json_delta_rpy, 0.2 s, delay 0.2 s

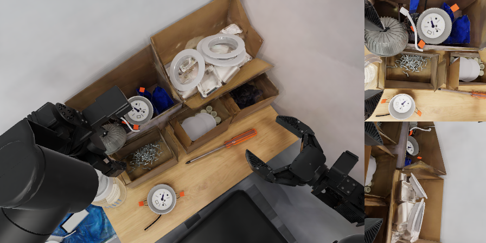R 270 -227 210, 96 14 -24, 15 -99 2, 108. L 436 74 192, -5 -23 -97, -100 4 4, 93. Camera 236 30 816, 24 -20 -95, -60 -80 1

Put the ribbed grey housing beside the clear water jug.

{"right": {"grip": 0.99}, "left": {"position": {"x": 8.0, "y": 0.7, "z": -1.0}, "rotation": {"roll": 1.1, "pitch": 1.1, "yaw": 0.0}, "grip": 0.96}}
